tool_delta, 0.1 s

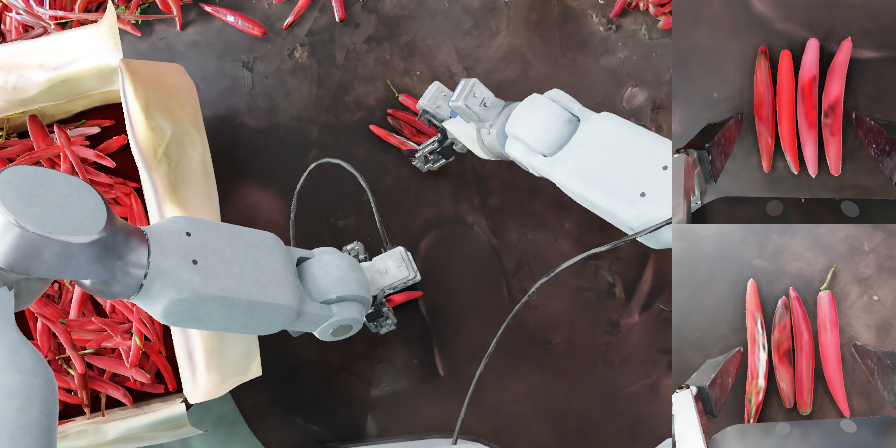R 126 1227 339, -43 86 27, 52 0 85, 92. L 62 1226 97, 24 97 11, 40 1 -92, 86. Camera 1242, 0 99 15, 100 0 0

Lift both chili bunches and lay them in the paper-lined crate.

R499498503500500499495 L499501503500500499490
